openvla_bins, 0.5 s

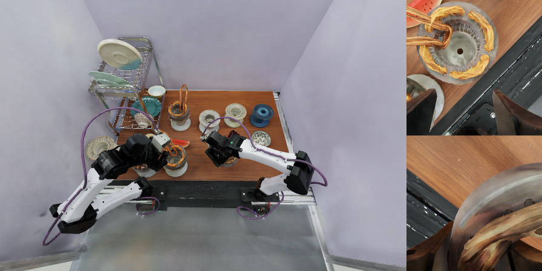R 77 134 880, -26 27 93, 73 -58 37, 37. L -188 99 759, 50 -7 86, 70 63 -35, 56. Camera 961, 1 -50 -86

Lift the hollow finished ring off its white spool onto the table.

147 165 149 128 126 123 0 128 128 128 128 128 128 171
